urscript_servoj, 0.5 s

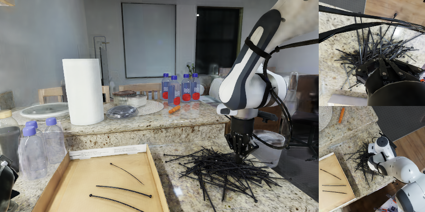R joints -5 3 -10 -148 2 153 -106, 433 -119 35, -1 0 -100, -100 0 1, 3. Camera 1 412 399, 87 -42 -25, -44 -90 -1
servoj([-0.0821, 0.0592, -0.1767, -2.5745, 0.0433, 2.6623, -1.8529])
rq_move(245)

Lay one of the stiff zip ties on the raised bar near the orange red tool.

servoj([-0.0823, -0.0169, -0.1812, -2.5266, 0.0193, 2.5404, -1.8270])
rq_move(255)
